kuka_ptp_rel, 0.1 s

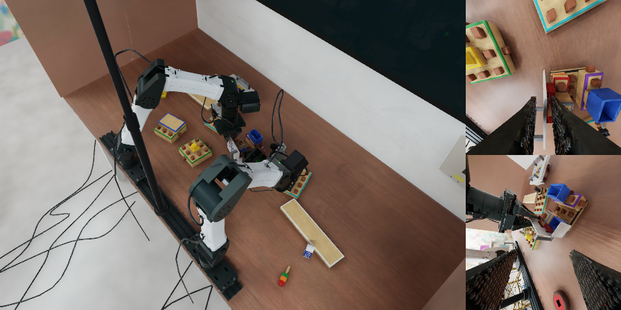R joints 0 92 51 -29 -59 -2, 308 -102 139, 17 86 -49, 34 -52 -79, 82. L joints -31 118 95 -68 -1 -105, 335 53 99, 1 2 -100, 96 -28 0, 24. Camera -168 -549 1070, 38 44 -81, 76 -65 0

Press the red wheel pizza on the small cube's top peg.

R: GRIP(82.5)
L: PTP_REL {A1 -0.01, A2 0.09, A3 0.09, A4 -0.01, A5 0.00, A6 -0.01}
L: GRIP(24.1)
